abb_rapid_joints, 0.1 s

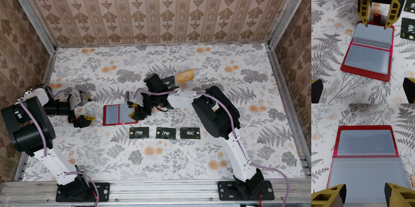R joints 41 132 87 -4 -41 -36, 338 134 29, -5 82 -57, 100 6 -1, 44. L joints 25 106 64 -57 56 101, 319 302 82, 26 -79 -56, -95 -31 0, 93. Camera -162 -1 947, 50 3 -86, 0 -100 -3
T_ROB_R: MoveAbsJ [41.3,131.9,87.4,-3.7,-40.7,-35.6], vmax, fine, tool0;
T_ROB_R: g_MoveTo 44.5;
T_ROB_L: MoveAbsJ [24.7,105.9,64.2,-57.5,55.7,101.3], vmax, fine, tool0;
T_ROB_L: g_MoveTo 93.4;

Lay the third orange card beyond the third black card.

T_ROB_R: MoveAbsJ [39.5,129.7,83.4,-3.1,-41.9,-37.4], vmax, fine, tool0;
T_ROB_R: g_MoveTo 45.7;
T_ROB_L: g_MoveTo 93.8;
